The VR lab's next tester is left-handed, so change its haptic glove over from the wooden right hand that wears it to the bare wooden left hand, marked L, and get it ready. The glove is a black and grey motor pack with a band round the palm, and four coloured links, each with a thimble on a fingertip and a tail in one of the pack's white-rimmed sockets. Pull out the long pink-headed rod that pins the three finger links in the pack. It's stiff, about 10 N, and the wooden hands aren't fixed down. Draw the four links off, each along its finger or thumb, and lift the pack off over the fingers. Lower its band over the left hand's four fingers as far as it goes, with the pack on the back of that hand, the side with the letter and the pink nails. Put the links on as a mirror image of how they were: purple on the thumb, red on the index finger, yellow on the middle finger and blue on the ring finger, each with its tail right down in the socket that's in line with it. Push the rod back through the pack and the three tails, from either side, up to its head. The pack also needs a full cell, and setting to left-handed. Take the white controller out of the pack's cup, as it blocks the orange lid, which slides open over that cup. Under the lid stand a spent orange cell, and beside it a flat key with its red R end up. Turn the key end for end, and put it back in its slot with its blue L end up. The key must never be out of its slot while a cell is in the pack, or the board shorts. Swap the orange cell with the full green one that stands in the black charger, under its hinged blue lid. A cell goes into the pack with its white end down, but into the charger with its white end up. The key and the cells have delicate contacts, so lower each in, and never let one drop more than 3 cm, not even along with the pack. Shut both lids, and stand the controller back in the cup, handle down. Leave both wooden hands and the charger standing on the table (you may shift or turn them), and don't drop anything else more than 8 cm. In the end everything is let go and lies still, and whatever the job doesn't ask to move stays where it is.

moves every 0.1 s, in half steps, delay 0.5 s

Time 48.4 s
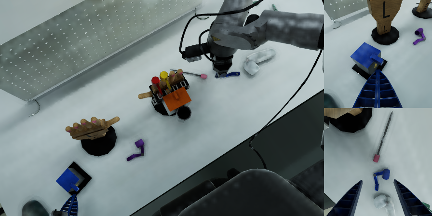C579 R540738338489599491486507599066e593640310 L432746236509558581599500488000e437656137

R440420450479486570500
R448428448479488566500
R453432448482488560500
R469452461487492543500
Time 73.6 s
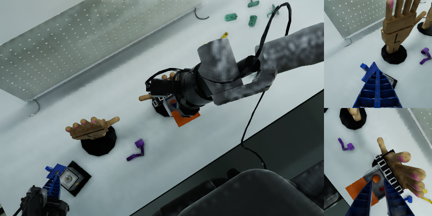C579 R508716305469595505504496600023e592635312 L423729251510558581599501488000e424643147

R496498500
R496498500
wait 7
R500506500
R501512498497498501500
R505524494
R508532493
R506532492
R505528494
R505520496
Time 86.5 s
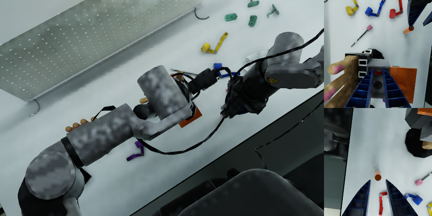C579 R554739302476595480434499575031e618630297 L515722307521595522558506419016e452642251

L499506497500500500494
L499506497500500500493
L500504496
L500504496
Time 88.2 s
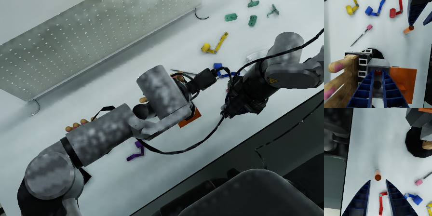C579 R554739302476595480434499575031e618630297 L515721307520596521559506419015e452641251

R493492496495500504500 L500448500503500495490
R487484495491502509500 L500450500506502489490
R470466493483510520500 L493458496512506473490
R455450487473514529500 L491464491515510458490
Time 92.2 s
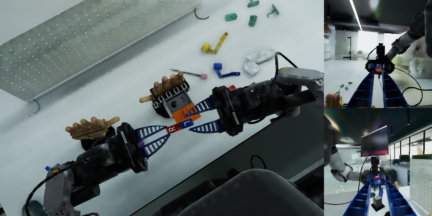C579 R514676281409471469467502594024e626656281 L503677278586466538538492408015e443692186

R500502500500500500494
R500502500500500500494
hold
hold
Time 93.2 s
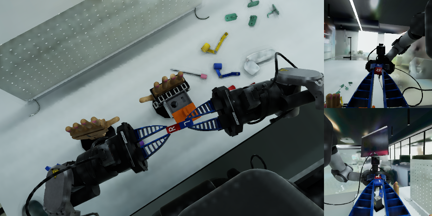C579 R514676281410471469467502594015e626656281 L502677278586466538538492408015e443692186

hold
hold
L497500501
L494500499
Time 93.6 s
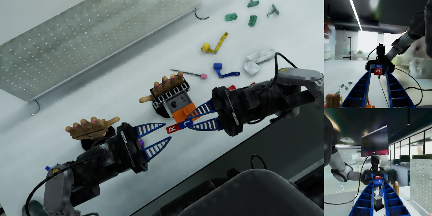C579 R514677281409471469467502594015e626656281 L502677278586466538538492408029e443692186

R501498503502500496490 L475504491
R501500503502498492490 L459508487496498503500
R502504510506494476490 L437522483488492510500
R503506515510490464490 L424534473483490516500
R506508523518484448490 L415554469472484528500
R506516528523480435490 L413568468463478535500
R507520538532480435490 L414580466457476538500e460426413
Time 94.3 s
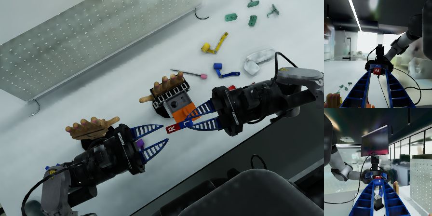C579 R514677282409474468466502594015e626652283 L498677276586466538537492408029e440690183

R508528545535482437490 L415584464454474541500e467420421
R507536556542486438490 L413582463455474542500
R503538558546486443490 L414582461455476542500
R494540554547488446490 L414584461455476542500
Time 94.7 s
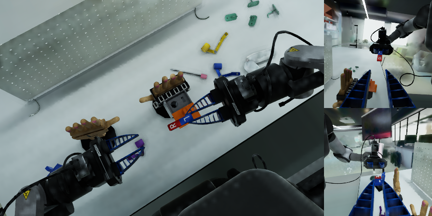C579 R515680286410511458459508591015e626635289 L482687270585490552550482415029e432680171

R486544547547490446490 L416582462455476542500
R480544534541490452490 L417582461455476542500
R477546526536492458490e408538555 L417580461454478544500
R482544513524494472490e429534537 L419574464458480541500
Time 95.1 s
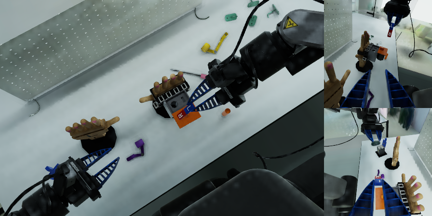C579 R518690296433562459452505588015e618623297 L464704263570533563571474435029e424662159

R487520500510496489490 L448540482477488526500e490480519
R496522503506498492490 L448542482474488527500e493512517
R499522506505500494490 L435558473465482531500
R499520497 L432556478469484533500
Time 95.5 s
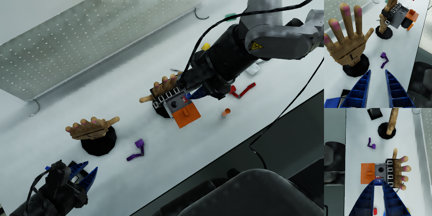C579 R516701306464591481449498586015e606626306 L446722255543571555589479459029e418644158

R502508501 L452540488479488523500
R502504501 L469526495485492515500
L483512498494496508500
L494502503
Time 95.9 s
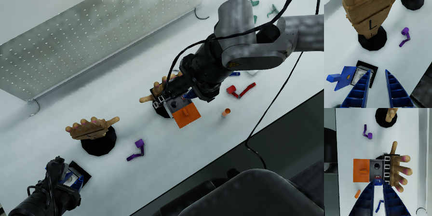C579 R514706306471595486447496585015e599630310 L433734249519590539596491474029e415641163

L496500503
hold
hold
hold
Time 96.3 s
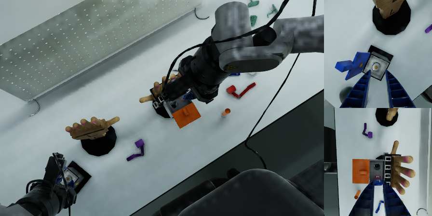C579 R514707306471595487447496585015e598631310 L426740247505596529598500481029e414647167

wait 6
R500504500500500500505
R502506501
R502508501500502500500
R502506501
R502506501502504501500
R502506501
R504508500
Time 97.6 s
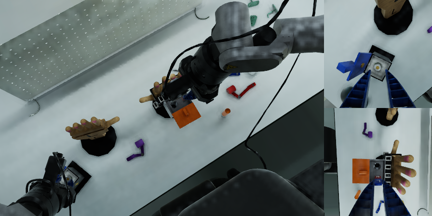C579 R515708306471595486448497585015e598631310 L426740247505595529598501481029e414647167

R504506502501502498500
R504506502
R502506501
R500506500
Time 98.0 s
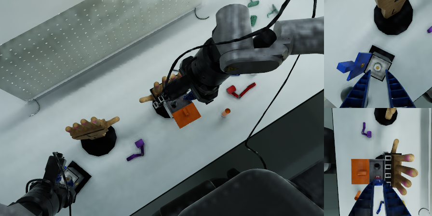C579 R515709306470595487449496586016e598631310 L426740247505595529598501481029e414647167

R500508500502502501500
R499508502
R501508498
R500506500
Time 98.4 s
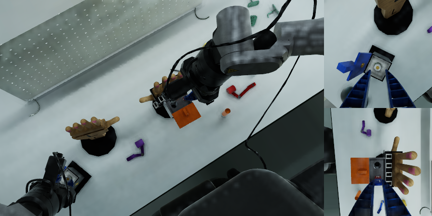C579 R516710306471595488450496587016e599632309 L426740247505595529598501481029e414647167

R500508500
R499508502
R499508502
R499508502
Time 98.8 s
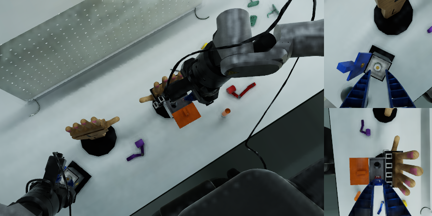C579 R516712306471595489451495587016e599632309 L426740247505595529598501481029e414647167

R499508502
R499506502
R499506502
R499508502
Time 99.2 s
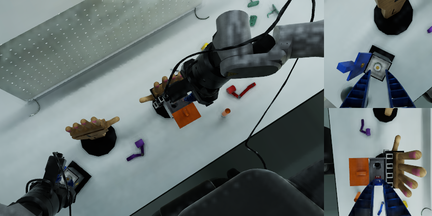C579 R516713306471595489451495587016e599633309 L426740247505595529598501481029e414647167

R499508502
R499508502
R499508502
R499508502
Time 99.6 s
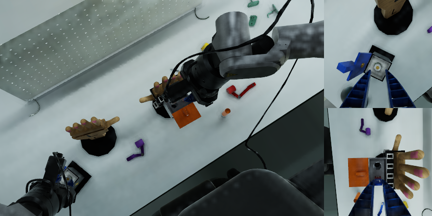C579 R516714306471595489451495587016e599634309 L426740247505595529598501481029e414647167

R499506502
R499506502
R499508502
R499508502
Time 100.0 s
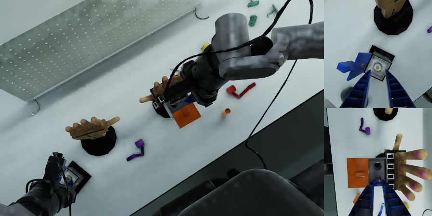C579 R516716306471595489451495587016e599634309 L426740247505595529598501481029e414647167

R499508502
R499508502
R499508502
R499508502
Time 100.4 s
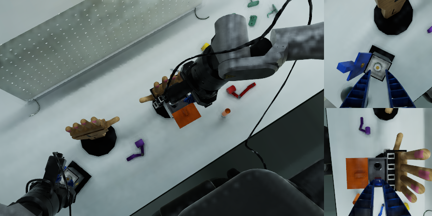C579 R516717306471595489451495587015e598635309 L426740247505595529598501481029e414647167

R499508502
R499506502
R499506502
R499508502
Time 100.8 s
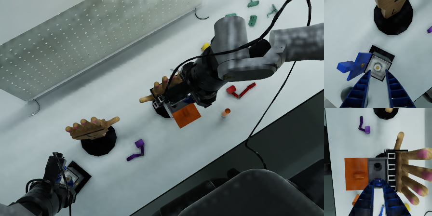C579 R516719306471595489451495587015e598636309 L426740247505595529598501481029e414647167

R499508502
R499508502
R499508502
R499506502
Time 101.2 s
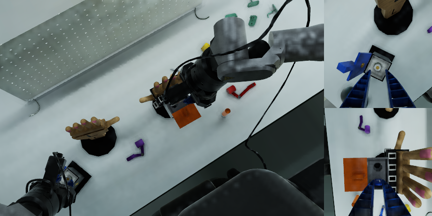C579 R516720306471595489451495587015e598637309 L426740247505595529598501481029e414647167

R499506502
R499508502
R499508502
R499506502
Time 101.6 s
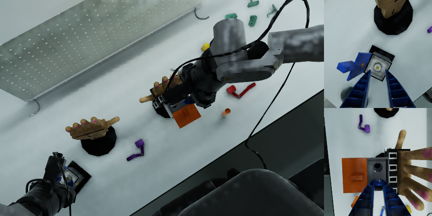C579 R516722307471595489451495587015e598637309 L426740247505595529598501481029e414647167

hold
hold
hold
hold
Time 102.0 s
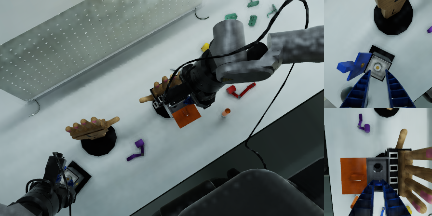C579 R516723307471595489451495587015e598638309 L426740247505595529598501481029e414647167

R499500502500500500514 L500504500500498500495
L499510502500496500495
R500490500 L499520502498496499500
R500482500500500500494 L500528500498494499500
R500470500500500500494 L500526500
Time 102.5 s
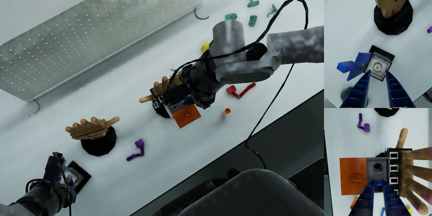C579 R516723307471595489451495587015e598638309 L426740247505595529598501481029e414647168

R499462502500500500495 L501524498
R499466502 L501518498
R499474502 L502512496
R500486500 L500506496
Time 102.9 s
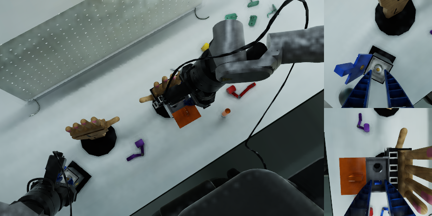C579 R516722307471595488451496587025e598637309 L426743248504596529599501485025e415650168

R499492502 L500504496
R500496500 L499502497
R500496500 L501502498
hold
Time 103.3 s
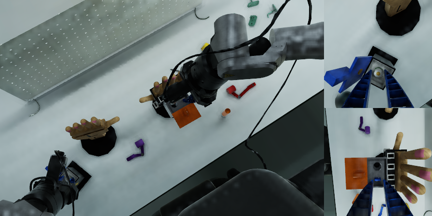C579 R516717307471595488451496587020e598635309 L426747248504595529599501485025e415653169

hold
hold
hold
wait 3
L501502498501498498492
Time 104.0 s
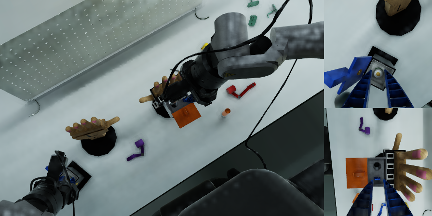C579 R515716307471595488451496587020e598635309 L426747248504595529599500485025e416653169

L501502498501498498492
L498500499500500500486
L498500499500500500488
L498500499500500500488
L498498499500500500492
L498498499500500500492
L498500499500500500492
